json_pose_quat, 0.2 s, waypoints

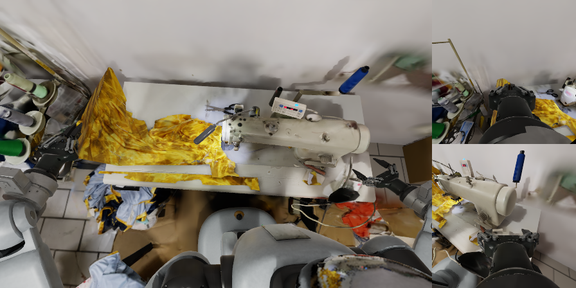R 297 -456 128, 74 31 -59, 38 -93 -1, 102. L 407 533 419, 91 -15 -39, -19 -98 -8, 9. Camera 135 152 1009, 31 -2 -95, -6 -100 0
{"right": {"position": [0.297, -0.456, 0.128], "rotation": [0.090, -0.876, -0.169, -0.442], "gripper": 0.102}, "left": {"position": [0.407, 0.533, 0.419], "rotation": [0.022, 0.826, -0.101, 0.554], "gripper": 0.009}}

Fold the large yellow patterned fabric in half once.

{"left": {"position": [0.396, 0.470, 0.397], "rotation": [0.059, 0.830, -0.092, 0.548], "gripper": 0.000}}
